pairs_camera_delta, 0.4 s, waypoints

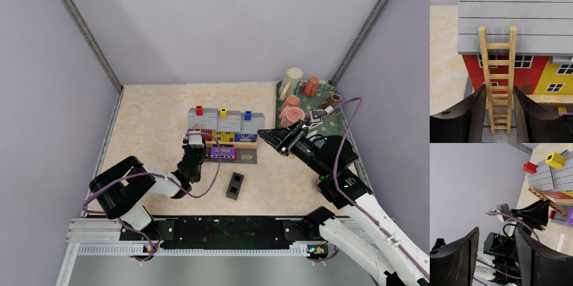R 148 -28 634, -66 -64 40, 34 22 91, 42. L -69 -17 871, 5 -83 55, 100 1 -6, 29. Camera 863, -3 -50 -87

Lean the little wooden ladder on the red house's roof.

R: position x=+0 y=+0 z=+0 rotation rx=+0.2 ry=+0.2 rz=-0.2 grip=-1 | L: position x=+0 y=+1 z=+1 rotation rx=-0.2 ry=-0.2 rz=+0.2 grip=+20
